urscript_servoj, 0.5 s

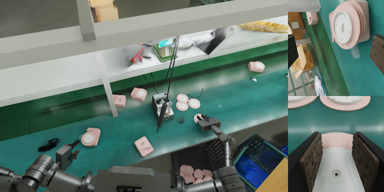R joints 94 -87 -70 -82 61 42 -43, 584 -470 25, 79 27 -55, 32 -95 0, 30. L joints 114 22 -22 -135 81 59 -42, 243 412 143, 79 -27 -55, -52 18 -84, 77. Camera -98 -49 1263, 57 3 -82, 6 -100 0
servoj([1.6325, -1.5163, -1.2181, -1.4377, 1.0581, 0.7378, -0.7498]) # right
rq_move(158) # right
servoj([1.9823, 0.3807, -0.3907, -2.3558, 1.4078, 1.0228, -0.7251]) # left
rq_move(4) # left

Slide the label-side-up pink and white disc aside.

servoj([1.5615, -1.5150, -1.2100, -1.4918, 1.0819, 0.7527, -0.7511]) # right
rq_move(156) # right
rq_move(1) # left
